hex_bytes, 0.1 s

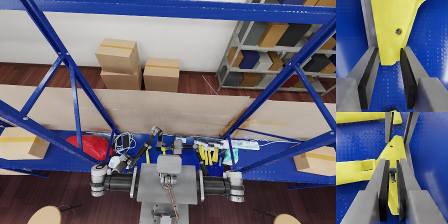R 20 1433 458, -94 35 5, 6 1 100, 5. L -53 1437 469, -5 99 -11, -12 -12 -99, 16. Camera 1464, 2 85 53, 100 -2 0

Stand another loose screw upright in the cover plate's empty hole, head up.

8008008008017FD80AEFD800800800800800800D1D
